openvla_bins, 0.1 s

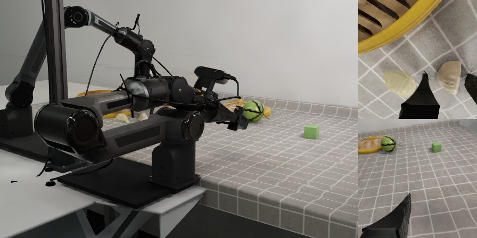R 114 -3 1071, 61 27 74, 71 23 -67, 100. L -126 -18 1521, -5 98 18, 98 1 19, 55. Camera 336, 0 -98 -22

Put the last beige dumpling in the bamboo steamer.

128 128 128 128 128 128 255 128 129 128 128 127 128 141
